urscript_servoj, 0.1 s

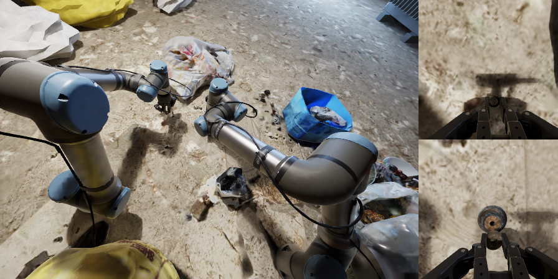R joints -33 -130 -72 -69 92 41, 514 67 72, 0 0 -100, 26 -97 0, 29. L joints -89 -110 -109 -53 89 -54, 548 351 46, 0 0 -100, 82 -57 0, 21. Camera 1 0 850, 49 6 -87, 29 -95 10
servoj([-0.5844, -2.2731, -1.2519, -1.1969, 1.6011, 0.7221]) # right
rq_move(172) # right
servoj([-1.5489, -1.9176, -1.9012, -0.9200, 1.5613, -0.9438]) # left
rq_move(194) # left

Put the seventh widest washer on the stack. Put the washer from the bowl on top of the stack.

servoj([-0.5875, -2.2837, -1.2430, -1.1956, 1.6014, 0.7191]) # right
rq_move(198) # right
rq_move(217) # left
